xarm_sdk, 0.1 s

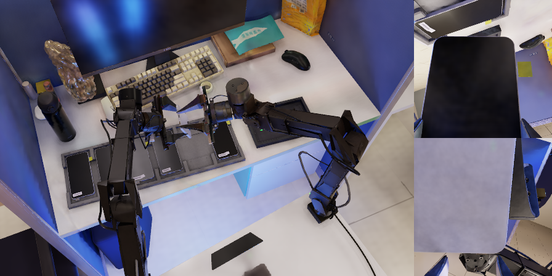R 365 -8 266, 38 91 -17, -89 31 -33, 40. L 404 -25 185, -8 -84 -53, 90 -29 32, 76. Camera -226 225 1209, 45 -24 -86, -48 -88 -1
right.set_servo_cartesian([365.0, -8.1, 266.3, -117.9, 68.1, -49.0])
right.set_gripper_position(382)
left.set_servo_cartesian([403.9, -25.2, 184.8, 148.9, 51.5, 46.8])
left.set_gripper_position(735)

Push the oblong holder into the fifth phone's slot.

right.set_servo_cartesian([358.7, -4.7, 270.7, -115.7, 68.8, -45.1])
right.set_gripper_position(389)
left.set_servo_cartesian([405.6, -24.1, 183.1, 148.8, 50.9, 46.9])
left.set_gripper_position(599)
